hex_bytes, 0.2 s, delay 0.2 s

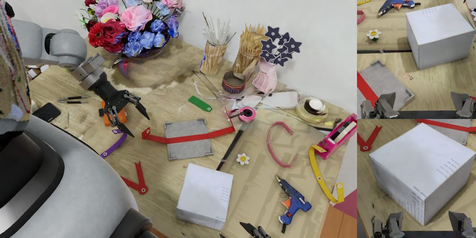R 138 746 188, -34 71 62, 88 0 47, 61. L -115 685 472, 63 67 -38, -53 2 -85, 75. Camera 848, 0 81 59, 100 0 0

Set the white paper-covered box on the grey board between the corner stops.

80080080080080080069983D7EC88F7937F0840460
